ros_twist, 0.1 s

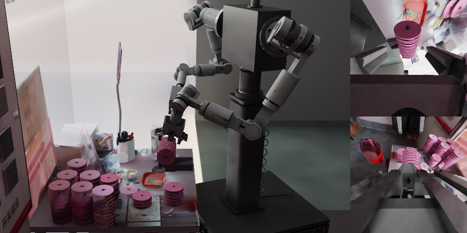R 271 -164 281, 41 67 -62, 91 -38 19, 0. L 363 19 263, -12 -68 -72, 91 -37 20, 74. Camera 949 1670 1020, -33 -88 -34, -94 35 0

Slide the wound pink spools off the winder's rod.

right_twist: {linear: {x: 0.028, y: 0.054, z: -0.017}, angular: {x: -0.09, y: 0.13, z: -0.03}}
right_gripper: {position: 0.000}
left_twist: {linear: {x: 0.004, y: -0.014, z: -0.023}, angular: {x: 0.00, y: 0.00, z: 0.00}}
left_gripper: {position: 0.074}
